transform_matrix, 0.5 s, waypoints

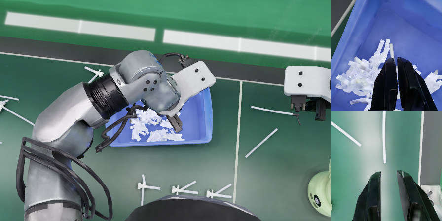R 328 -201 75, -1 19 -98, 100 -3 -1, 16. L 292 45 36, 15 -18 -97, -75 -66 1, 4. Camera 115 38 686, 24 4 -97, 16 -99 0
right matrix: 0.033 0.999 -0.006 0.328 0.982 -0.032 0.188 -0.201 0.187 -0.012 -0.982 0.075; gripper: 0.016
left matrix: 0.647 -0.748 0.150 0.292 -0.725 -0.664 -0.182 0.045 0.236 0.009 -0.972 0.036; gripper: 0.004

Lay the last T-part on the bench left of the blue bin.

right matrix: 0.032 0.999 -0.005 0.328 0.982 -0.030 0.188 -0.201 0.188 -0.011 -0.982 0.075
left matrix: 0.653 -0.741 0.156 0.295 -0.720 -0.671 -0.176 0.045 0.235 0.002 -0.972 0.025; gripper: 0.019
